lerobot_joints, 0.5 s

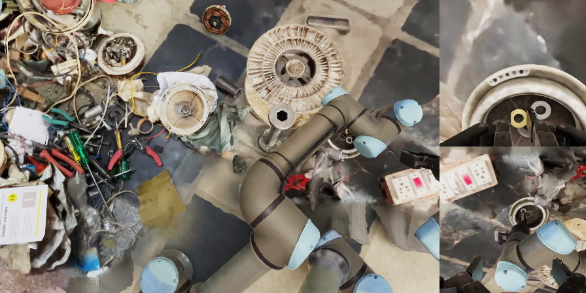R joints 45 -127 111 -95 -71 -40, 372 -361 412, 47 1 -88, 0 100 1, 87. L joints -134 -145 -50 282 102 -133, 531 -310 39, 9 19 -98, -100 0 -9, 22. Camera 155 101 1280, 23 5 -97, 7 -100 -4
{"right_j1.pos": 45.5, "right_j2.pos": -127.0, "right_j3.pos": 110.6, "right_j4.pos": -94.6, "right_j5.pos": -70.9, "right_j6.pos": -39.7, "right_grip.pos": 99, "left_j1.pos": -133.5, "left_j2.pos": -145.1, "left_j3.pos": -50.4, "left_j4.pos": 281.6, "left_j5.pos": 101.6, "left_j6.pos": -133.4, "left_grip.pos": 25}

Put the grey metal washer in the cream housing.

{"right_j1.pos": 45.5, "right_j2.pos": -127.0, "right_j3.pos": 110.6, "right_j4.pos": -94.6, "right_j5.pos": -70.9, "right_j6.pos": -39.7, "right_grip.pos": 100, "left_j1.pos": -133.5, "left_j2.pos": -145.3, "left_j3.pos": -50.7, "left_j4.pos": 282.0, "left_j5.pos": 101.6, "left_j6.pos": -133.4, "left_grip.pos": 41}
